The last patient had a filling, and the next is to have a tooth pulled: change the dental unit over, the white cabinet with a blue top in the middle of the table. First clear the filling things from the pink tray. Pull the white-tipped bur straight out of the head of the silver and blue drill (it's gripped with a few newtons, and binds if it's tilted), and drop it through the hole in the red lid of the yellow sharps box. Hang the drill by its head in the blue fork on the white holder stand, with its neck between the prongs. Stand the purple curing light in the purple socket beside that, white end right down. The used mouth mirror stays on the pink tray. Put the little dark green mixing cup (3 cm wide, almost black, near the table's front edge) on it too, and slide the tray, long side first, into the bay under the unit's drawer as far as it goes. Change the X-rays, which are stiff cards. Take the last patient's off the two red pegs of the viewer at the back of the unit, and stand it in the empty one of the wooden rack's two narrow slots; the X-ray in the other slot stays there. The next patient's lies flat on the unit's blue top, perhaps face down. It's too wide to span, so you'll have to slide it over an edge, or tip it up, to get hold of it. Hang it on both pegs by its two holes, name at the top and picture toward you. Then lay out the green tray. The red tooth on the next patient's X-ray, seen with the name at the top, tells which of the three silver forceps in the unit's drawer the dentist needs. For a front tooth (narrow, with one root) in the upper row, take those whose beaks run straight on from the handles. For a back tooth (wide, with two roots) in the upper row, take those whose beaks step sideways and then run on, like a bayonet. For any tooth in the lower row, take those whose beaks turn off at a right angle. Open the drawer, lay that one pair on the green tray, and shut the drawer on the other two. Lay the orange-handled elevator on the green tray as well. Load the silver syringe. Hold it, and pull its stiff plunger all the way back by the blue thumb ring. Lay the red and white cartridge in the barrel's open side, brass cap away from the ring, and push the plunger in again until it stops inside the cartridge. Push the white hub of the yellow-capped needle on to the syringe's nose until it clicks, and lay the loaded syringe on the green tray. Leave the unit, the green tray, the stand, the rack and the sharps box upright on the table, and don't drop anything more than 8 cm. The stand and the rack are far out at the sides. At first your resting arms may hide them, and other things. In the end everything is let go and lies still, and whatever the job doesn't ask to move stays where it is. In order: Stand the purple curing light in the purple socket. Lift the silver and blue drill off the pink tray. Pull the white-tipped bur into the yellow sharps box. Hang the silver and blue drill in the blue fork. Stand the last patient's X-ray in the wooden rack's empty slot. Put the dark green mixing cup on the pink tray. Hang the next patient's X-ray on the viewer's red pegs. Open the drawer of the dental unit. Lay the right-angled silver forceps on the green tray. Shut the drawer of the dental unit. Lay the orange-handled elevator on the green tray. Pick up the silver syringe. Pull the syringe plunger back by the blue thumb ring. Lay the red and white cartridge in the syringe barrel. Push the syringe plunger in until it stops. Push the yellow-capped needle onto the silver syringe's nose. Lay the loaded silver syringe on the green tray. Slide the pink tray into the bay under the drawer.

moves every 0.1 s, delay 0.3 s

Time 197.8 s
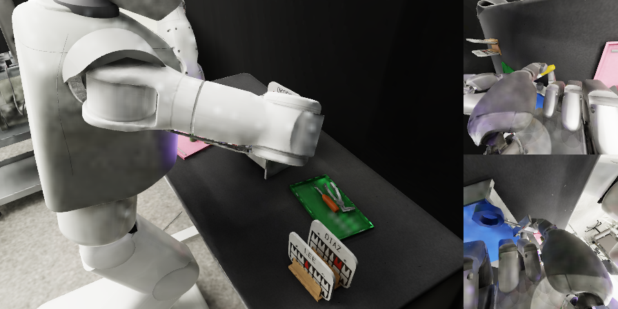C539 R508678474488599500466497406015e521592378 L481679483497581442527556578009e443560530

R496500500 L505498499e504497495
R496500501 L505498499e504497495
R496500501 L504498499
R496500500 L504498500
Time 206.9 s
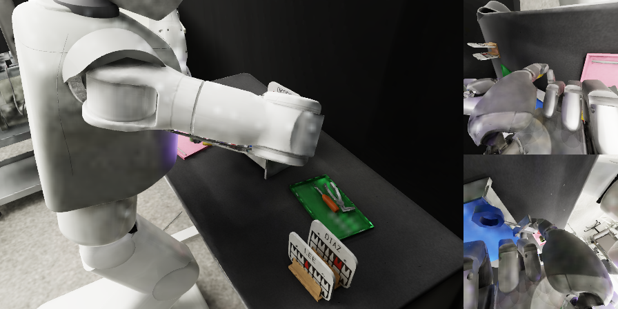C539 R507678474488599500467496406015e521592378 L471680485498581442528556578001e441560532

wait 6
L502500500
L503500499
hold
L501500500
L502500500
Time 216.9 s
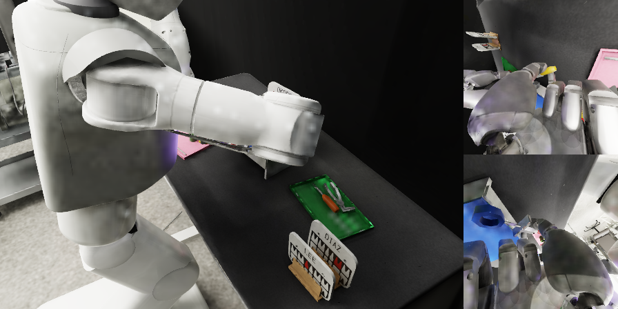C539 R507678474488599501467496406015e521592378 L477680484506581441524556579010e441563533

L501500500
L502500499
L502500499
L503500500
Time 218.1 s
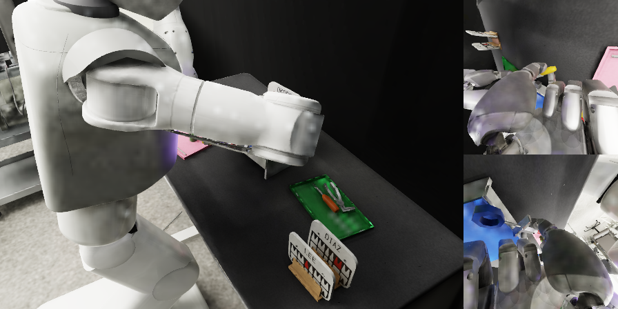C539 R507678474488599501467496406015e521592378 L480680483505581441524556579010e442563532

L502500500
L503500500
L503500500
L502501500
L503500500
L504500500
L504500500
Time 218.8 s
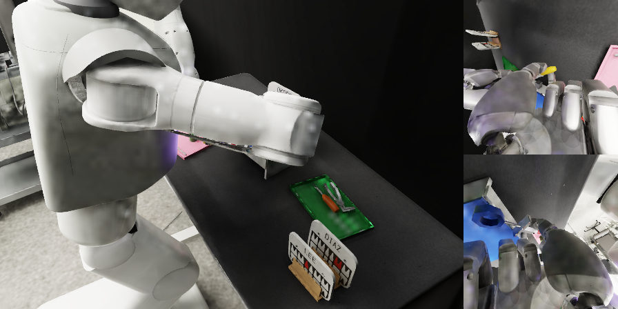C539 R507678474488599501467496406015e521592378 L481680483505581441524556579010e442563532

L504499500
L505499500
L506499500
R498500500 L505499500
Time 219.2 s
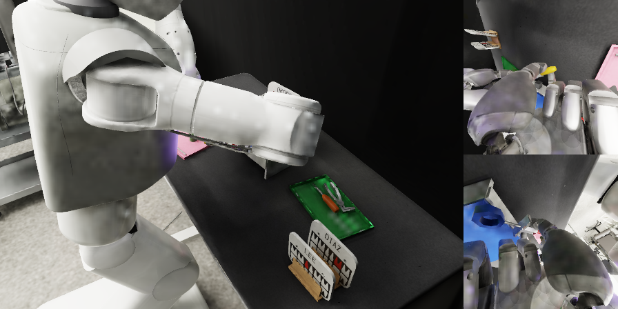C539 R507678474488599500467496406015e521592378 L481680483505581441523557579010e443563531

R497500501 L504499500
R497499501 L504499500
R497499500 L504498500
R496500500 L503498499
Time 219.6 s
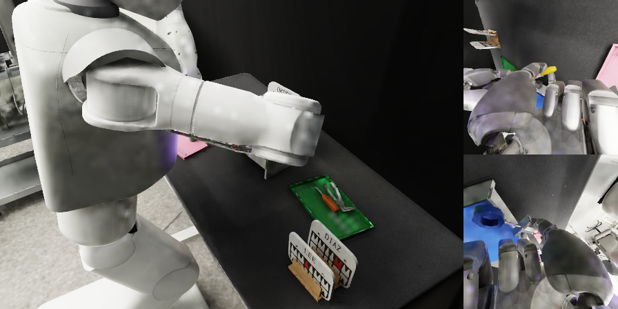C539 R508678474489599500466497406015e521592378 L482680483504581441522557579010e443563531

R496500501 L503499500
R496500501 L503499500
R496500501 L503498500
R497499501 L503498500
R497499500 L504499499
R496500500 L504499499
R496500501 L503498500
R496499501 L503498500
R496499501 L505499500
R496500501 L506499499
R496500501 L506499499
R496499501 L506498500
R495499501 L506498499
R495499501 L506498499
R495499501 L506498499
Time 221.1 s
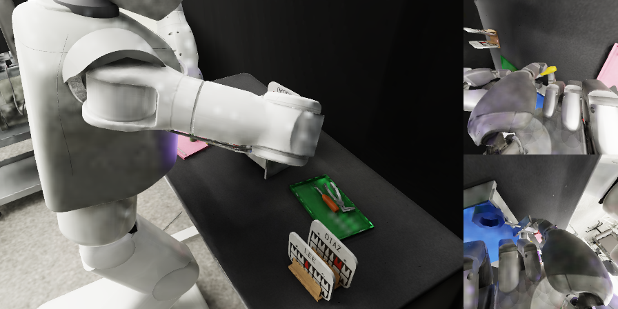C539 R509678474489599500466497406015e521592378 L483681483504581441522557579010e444564531

R495499501 L506498499
R495499501 L505498500
R494499501 L505497500
R494499501 L505497499
R494499501 L505498499
R494500501 L505498500
R494500501 L505498500
R494499501 L505497499
R495499501 L505497499
R495499501 L503498500
R494499501 L501498500
R495500501 L500498500
R496500501 L499498500
R496499501 L499498500
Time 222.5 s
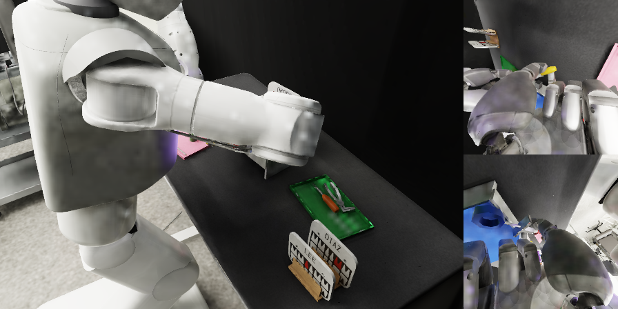C539 R509678474489599500466497406015e521592378 L483681483504581441522557579009e444564530

R497500500 L499499500
L499499500
hold
hold
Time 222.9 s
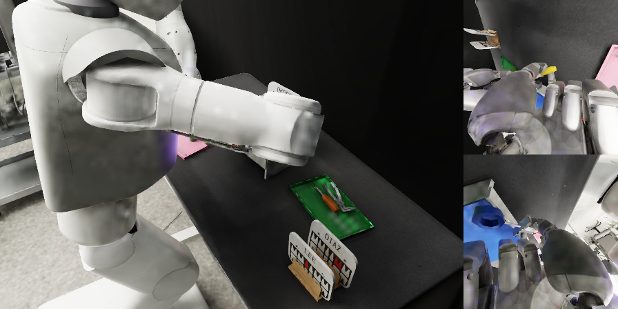C539 R507678474488599500467497406015e521592378 L481680483505581441522557579009e443564531

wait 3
L500500500500500499517
L501500500500500499517
L500500500500500500507
hold
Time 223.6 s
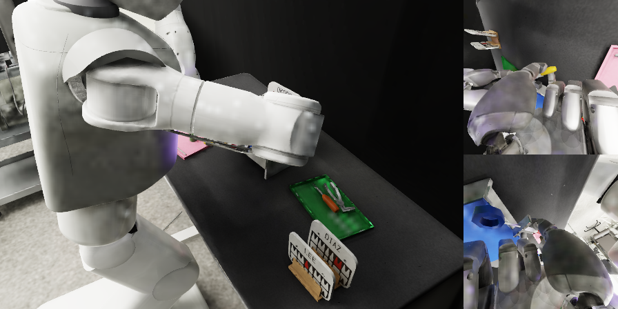C539 R507678474488599501467496406015e521592378 L481680483505581441523556579009e443564531

hold
hold
hold
hold
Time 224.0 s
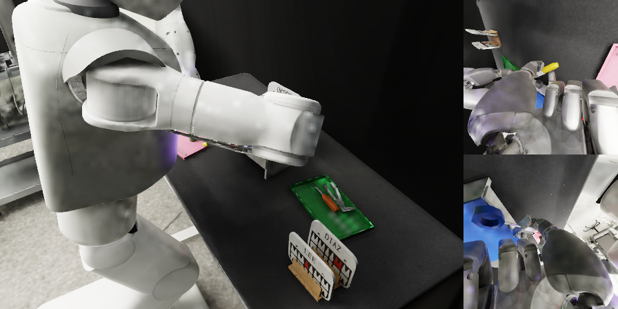C539 R507678474488599500467496406015e521592378 L482680483506581441524556579021e443564531

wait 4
L498499500
L497499500
L492500503
L486501505
L483500505
L481500504
L487500501
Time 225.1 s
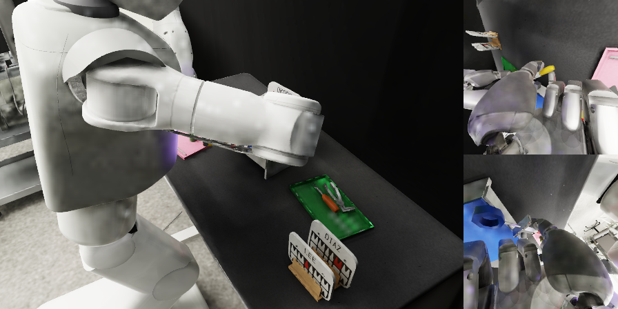C539 R507678474488599500467496406015e521592378 L478680483505581441523556579021e442563532

L494500499
L498500499500500499478
L500499500500500500478
hold
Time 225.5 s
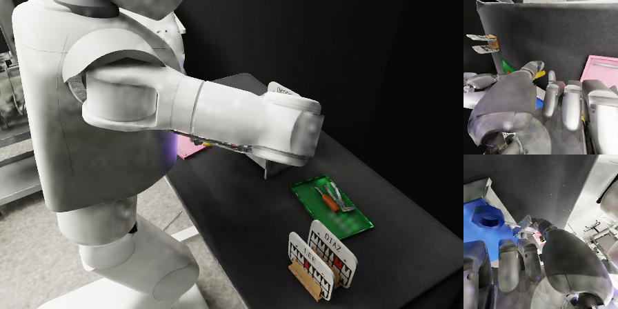C539 R507678474488599500467496406015e521592378 L471681484505581441523556579021e439563534

hold
hold
hold
hold
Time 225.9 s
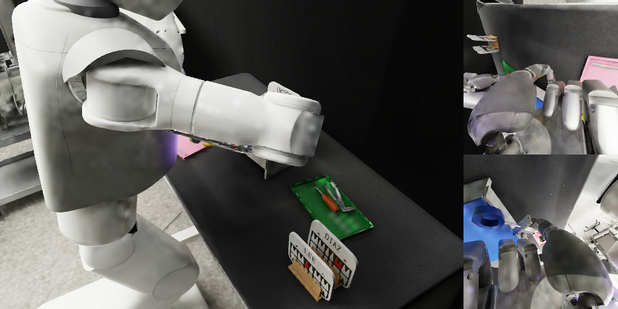C539 R507678474488599500467496406015e521592378 L471680484506581441523556579000e439563534

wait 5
L502500499
L503500499
L503500499
L502500499
L502500499
L503500499
L502500499
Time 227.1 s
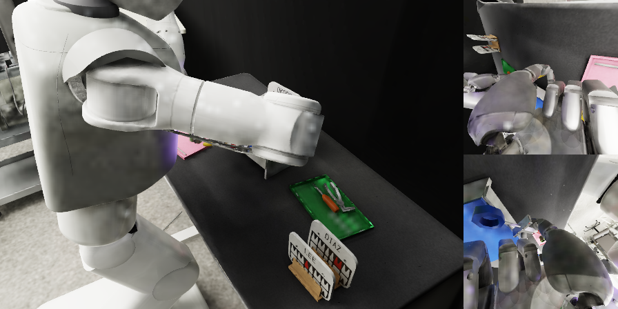C539 R507678474488599500467496406015e521592378 L472680484506581441523556579000e439563534

L502500500
L502500500
L502500499
L502500499
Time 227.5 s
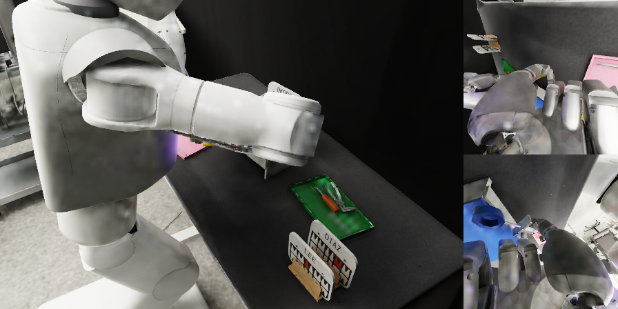C539 R507678474488599500467496406015e521592378 L473680483505581441523556579000e440563534

hold
L501501500
L502500500
hold
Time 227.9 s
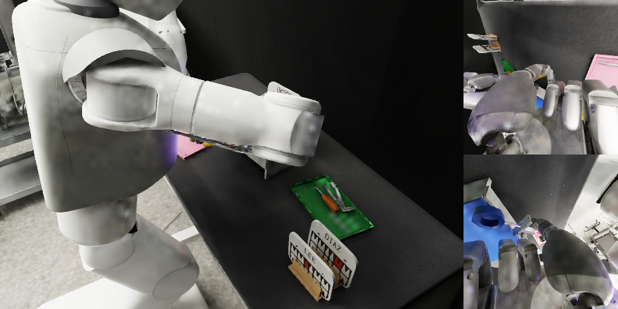C539 R507678474488599500467496406015e521592378 L474680483505581441523556579000e440563533

L502500500
L502500499
hold
L502500500
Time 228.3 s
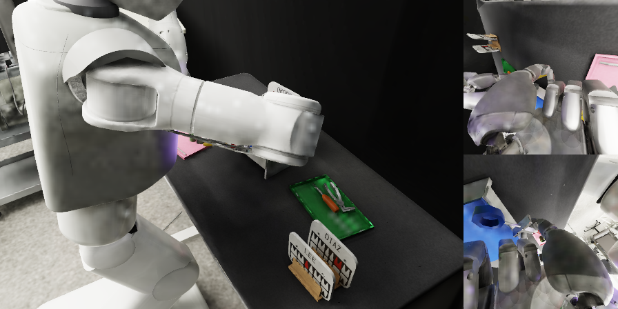C539 R507678474488599500467496406015e521592378 L474680483505581441523556579000e440563533

L503500500
L500500500
L500500500
hold
hold
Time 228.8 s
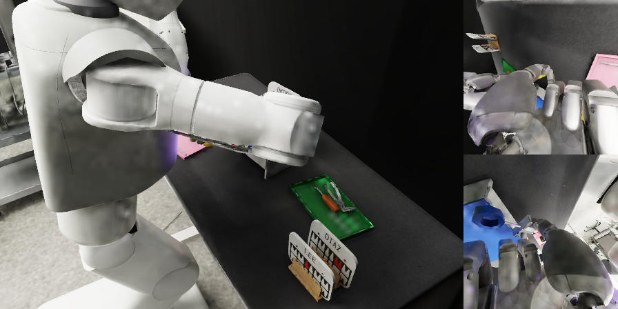C539 R507678474488599501467497406015e521592378 L475680483505581441523556579000e441563533

hold
L502499501
L503498501
L503497501
L503497501
L503498501
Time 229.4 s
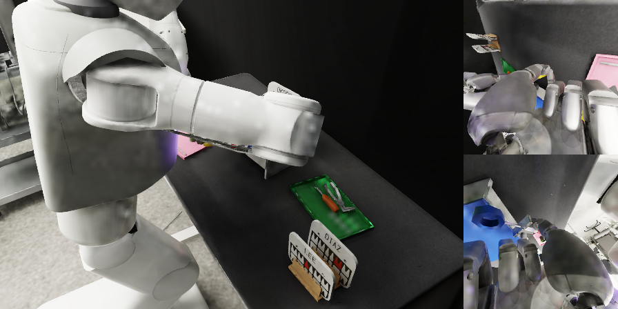C539 R507678474488599501467496406015e521592378 L475680483505581441523557579000e441563533

L503498501
L504498501
L505499500
L504499500
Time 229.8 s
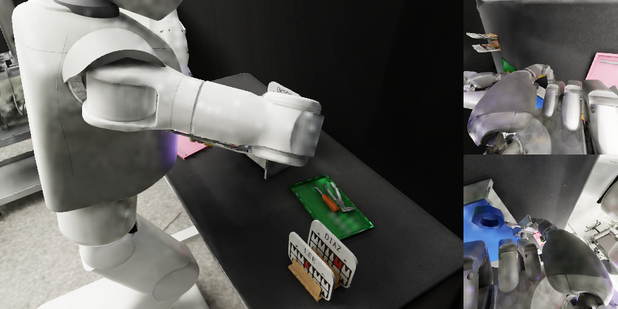C539 R507678474488599500467496406015e521592378 L475680483505581441523556579000e440562533

R498499501 L502499500
R498499501 L502499500
R498500501 L503499500
R498500500 L502499499
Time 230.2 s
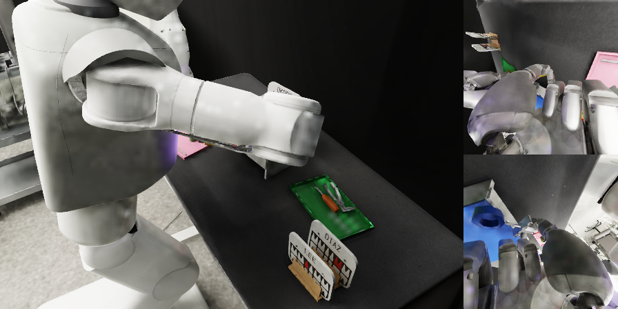C539 R508678474488599500466496406015e521592378 L476679484505581441522557579000e440562533

R498499500 L502499499
R498499500 L502499500
R498500501 L502499500
R498500501 L502499500
R497499500 L502499500
R497499500 L502499499
R498500500 L502499499
R498500501 L502499500
R498500501 L504499500
R498500500 L505498500
R497500500 L505498500
R497499500 L506498500
R497499501 L506498500
R497500501 L506498500
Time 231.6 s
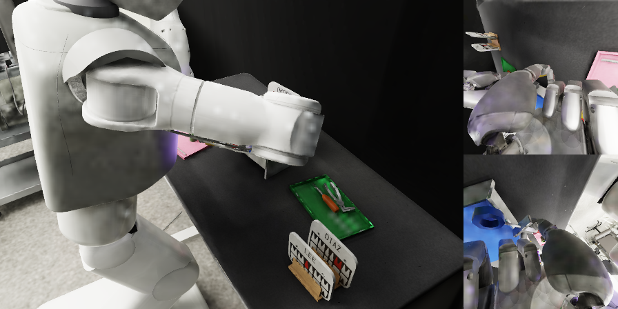C539 R508678474489599500466497406015e521592378 L476679484504581441522557579000e441562533

R496500500 L505498500
R496500500 L504499499
hold
hold
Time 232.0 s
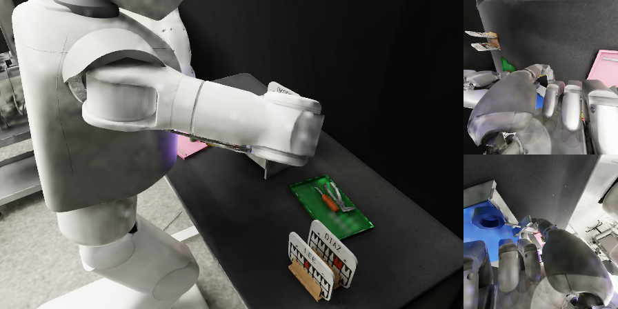C539 R508678474488599500467496406015e521592378 L477679484505581441523557579000e441562533

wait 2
L497500501
L493500501
L493500500
L494500500
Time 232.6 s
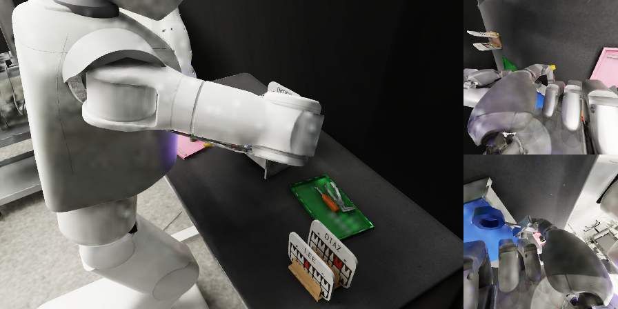C539 R507678474488599501467496406015e521592378 L478679484505581441523556579000e441562533

L495500501
L495500502
L493500502500500500514
L492501503500500500508
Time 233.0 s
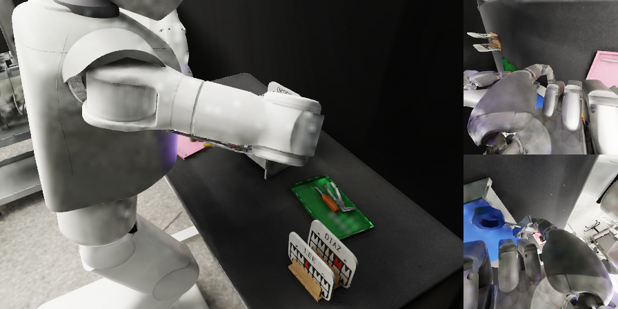C539 R507678474488599501467496406015e521592378 L475679484505581441523556579000e440562533

L495501502
hold
hold
hold
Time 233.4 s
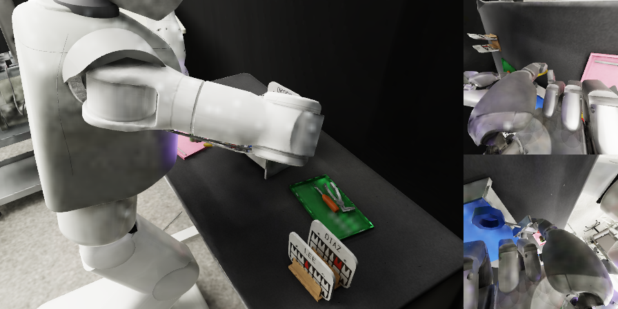C539 R507678474488599501467496406015e521592378 L472679485505581441523556579008e439562534

L497494506
L494489513
L502491525502505498528
L510495535504508496528
L512496535504508496513
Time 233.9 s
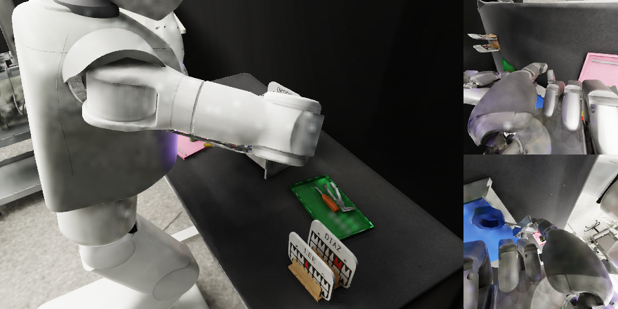C539 R507678474488599501467496406015e521592378 L472678486505581441523556579007e438560535

L511496533504508497500
L508497525503506498500
L506498517502504498500
L503499508
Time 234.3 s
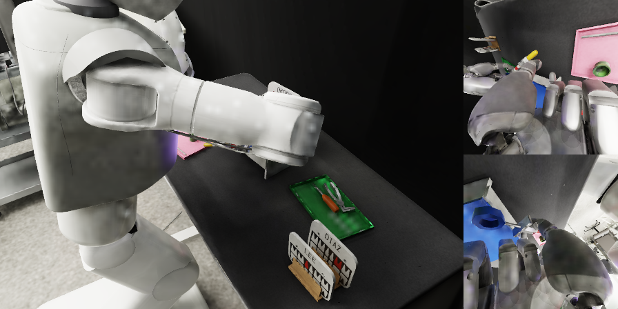C539 R507678474488599501467496406015e521592378 L474675501503584445535551579031e433554535

hold
hold
hold
R509498491500503501490 L493504506498500498532
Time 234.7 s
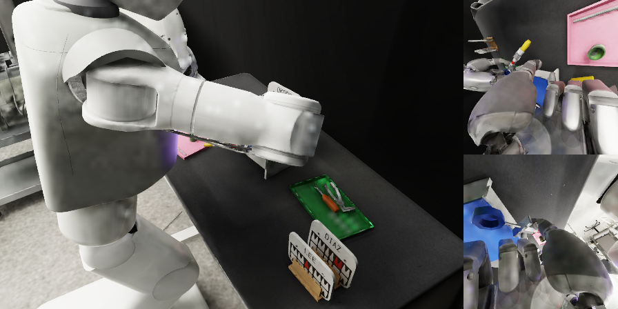C539 R507678474488599501467496406015e521592378 L477674507502585448540547579032e432552535

R519497481499506503490 L487508512497501496532
R532499469499510505490 L478514521498501492514
R541500460500514506490 L471519528498502489500
R544506458499515506490 L467520531499503488500
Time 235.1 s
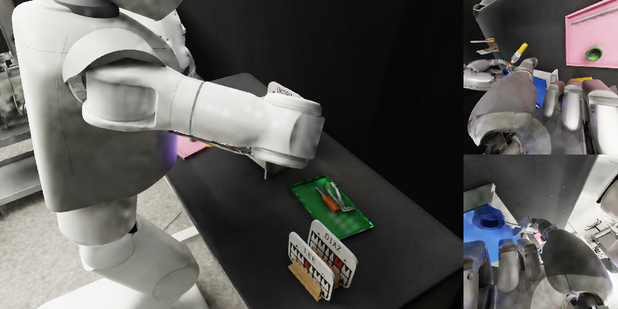C539 R509678472487599501465496406015e521592376 L475675508503584446541548578049e431553536

R546512459498514505490 L465520532502503487500
R545515460497512503490 L463519532505504487500
R544516460497511503490 L462518532508505487500
R545516463497512503490 L463516531511507489500
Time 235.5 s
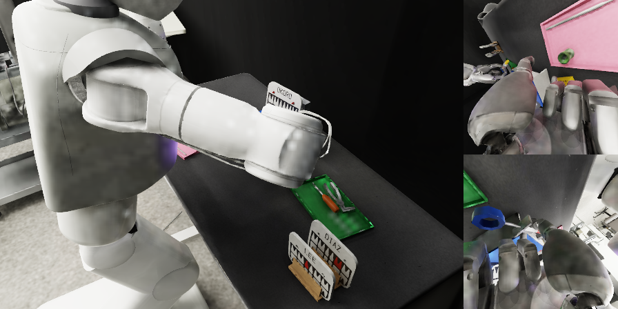C539 R528680455479598503447491416015e517590363 L462683521515582444553541574062e420562545

R546517465496514503490 L462515530513508491500e464519508
R542517470498518503490 L467512526512509494500e466514506
R538517475500521503490 L470509524511507497500
R527513482501517502490 L479506517509506498500
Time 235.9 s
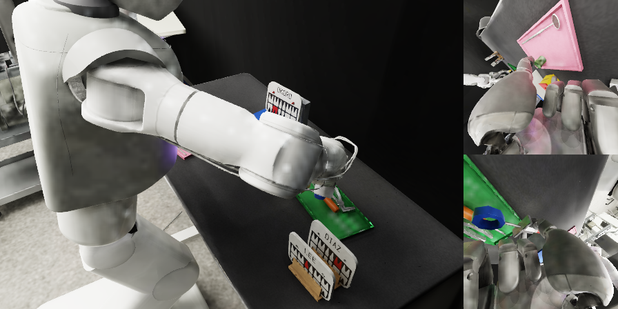C539 R549687437475597502432484429015e516591359 L446690534526585454567519572062e408572550

R516509489502511501490 L486504511506505498500
R507504495501505501490 L493502505503503499500e487502501
L498501501e489500501
hold
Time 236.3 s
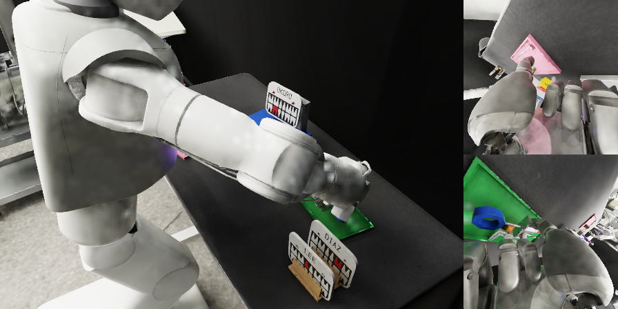C539 R564693427473596510416482449015e515595361 L435694543526590465575504566062e400576551

hold
hold
R499509503501500500490
R499519505
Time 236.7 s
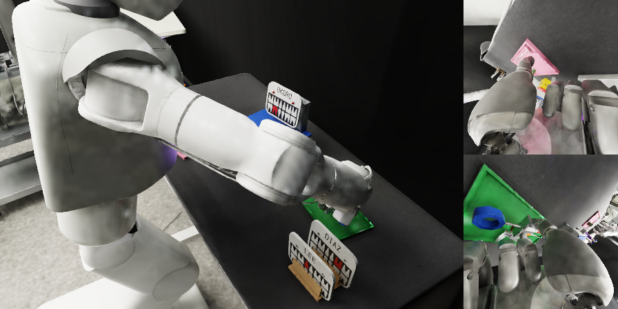C539 R565694427473596510415481451015e515596361 L433694544526590466576503565062e397577551

R498519504501501500490
R499516503
R499509501
R499502501
hold
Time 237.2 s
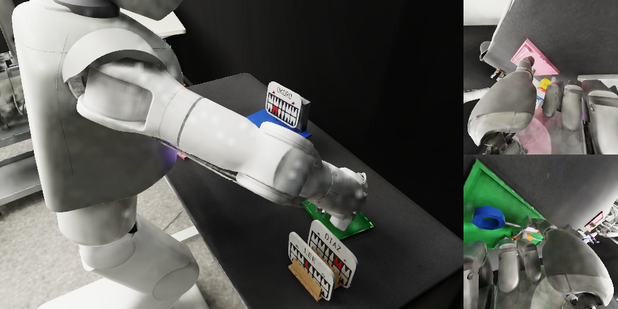C539 R565700428473596512414482452015e515599364 L433694544526590466576503565062e397577551

hold
hold
R500501499
R500502499
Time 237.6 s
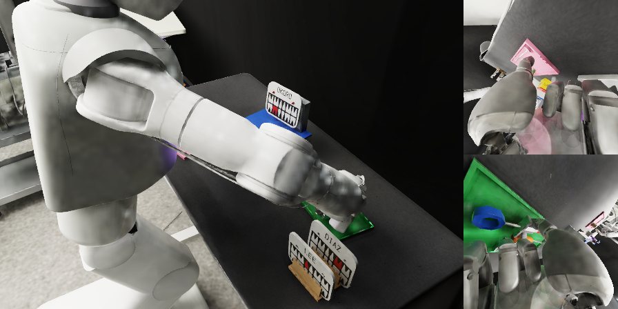C539 R565701428473596513414482452015e515601365 L433694544525590466576503565062e397577551

R499503500
R500500500
R500500500
R500500500
R500499499
hold
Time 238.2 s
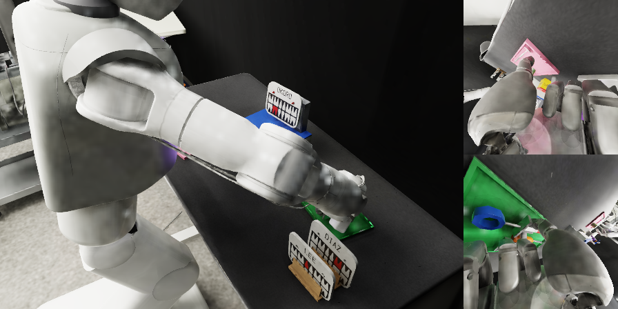C539 R565701429473596513414482452015e515601366 L433694544525590466576503565062e397577551

hold
hold
hold
R500501499
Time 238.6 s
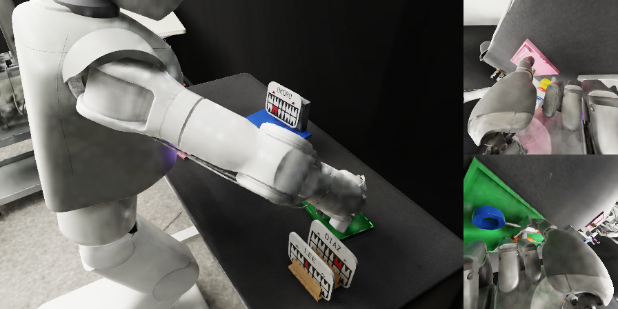C539 R565701428473596512414482452015e515601365 L433694544525590466576503565062e397577551

R500502498
R500502498
R500502499
hold
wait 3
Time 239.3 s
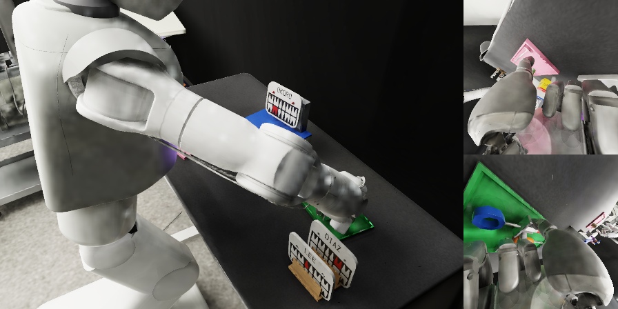C539 R565702428473596512414482452015e515601365 L433694544525590466576503565062e397577551

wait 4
R499500499
R500498497
R500498498500500500514
R500499500500500500512
R500500500500500500509
hold
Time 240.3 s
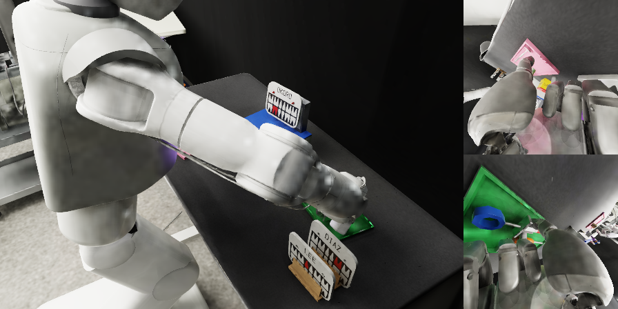C539 R565702427473596512414482452015e515601365 L433694544525590466576503565062e397577551

hold
hold
hold
hold
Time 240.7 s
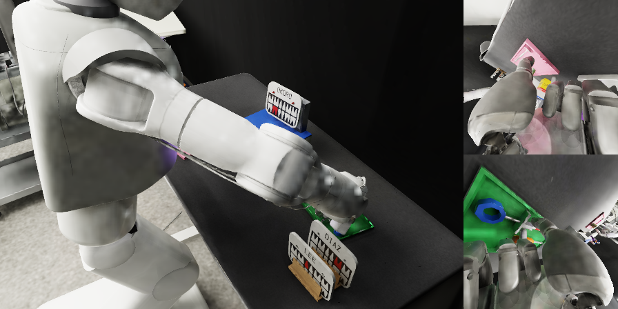C539 R565701427473596512414482452021e515600365 L433694544526590466576503565062e397577551

R500493500
R500486500
R500478501500500500507
R499472503500500500507
R496472509500500499509
R492474515500500499507
R496485509
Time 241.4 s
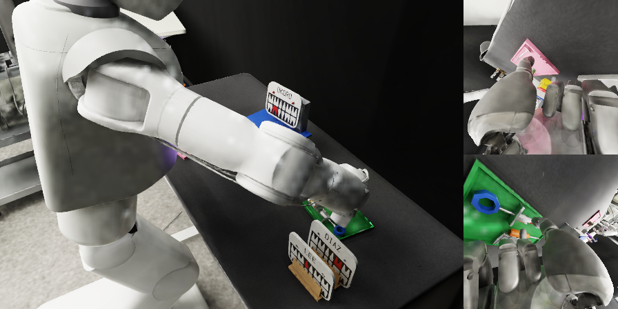C539 R564696428473595512414482451025e515597362 L433694544526590466576503565062e397577551

R500496501
hold
hold
hold
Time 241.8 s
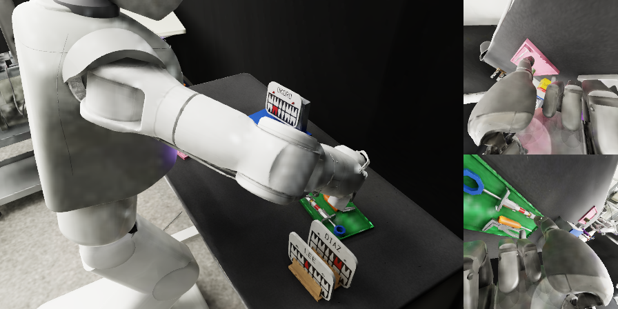C539 R562686432474596512414483451033e515592358 L433694544526590466576503565062e397577551

R500496507501500499540 L498509499
R500492515501500497540 L497519498500499500500
R499485528501499494523 L496521497
R498480536501499491508 L498520497e489519498
R499481534501499491500 L504511493e489511499
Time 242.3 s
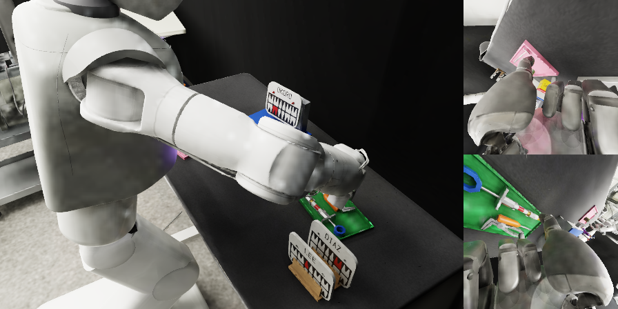C539 R562685434475596513414484451062e515592358 L433697544526590466576503565062e397579551

R499484529501499493500 L505504490
R499488522501499495500 L516500482
R500500500500500500500 L500500500
R500500500500500500500 L500500500500500500500
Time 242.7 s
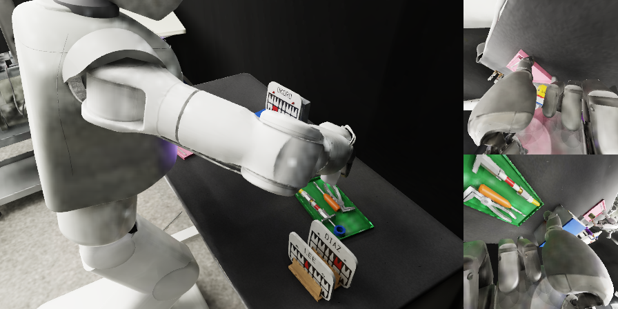C539 R561677448486598514413495450077e517590361 L434703542526590466575503566062e395586551

R500498504 L503501496
R500498503 L507500492
L500495497
L501497497
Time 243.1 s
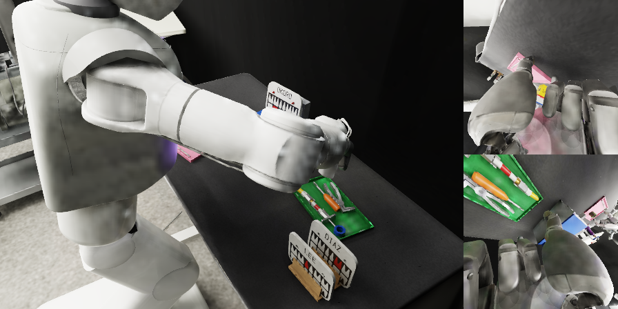C539 R561676450489598514413497450077e517590362 L435703541526591466575503566062e395585551

L499499502
hold
hold
hold
